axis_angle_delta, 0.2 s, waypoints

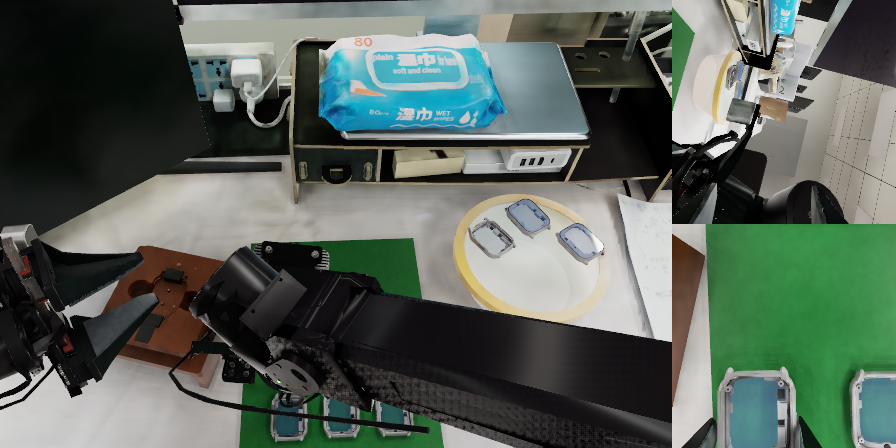R 323 67 40, 41 17 -90, -4 -98 -20, 37. L 327 175 183, 48 -87 -10, 22 1 97, 48. Camera 72 19 604, 59 -3 -80, -5 -100 0

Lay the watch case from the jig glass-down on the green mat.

right position: -0.3 -0.9 -1.0; rotation: -1.00 0.01 0.08 11.9; gripper: 2.6
left position: -0.5 0.7 0.0; rotation: -0.04 -0.36 -0.93 1.0; gripper: 4.8
